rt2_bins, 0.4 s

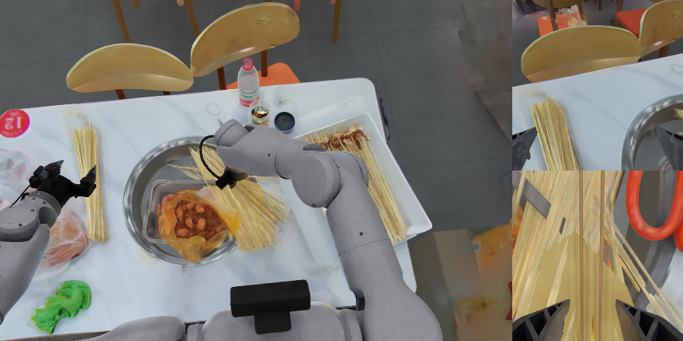R 449 42 45, -2 3 -100, 63 -78 -3, 31. L 457 430 233, 79 -20 -58, -26 -97 -2, 83. Camera 9 17 1285, 35 -2 -94, -10 -100 -1

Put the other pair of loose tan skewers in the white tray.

0 128 129 118 128 128 128 155 128 128 128 128 128 128 0
